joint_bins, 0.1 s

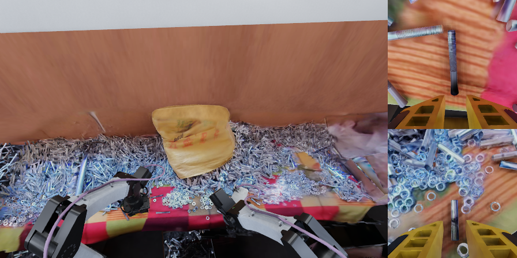R joints 41 91 41 -23 32 61, 274 -185 343, 54 -24 -81, -41 -91 0, 23. L joints -20 91 50 -52 2 -37, 222 223 344, -6 -3 -100, 30 -95 1, 21. Camera -63 -19 1189, 69 3 -73, 6 -100 1

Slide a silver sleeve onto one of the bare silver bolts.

127 129 127 131 128 127 50 128 129 127 130 128 128 57
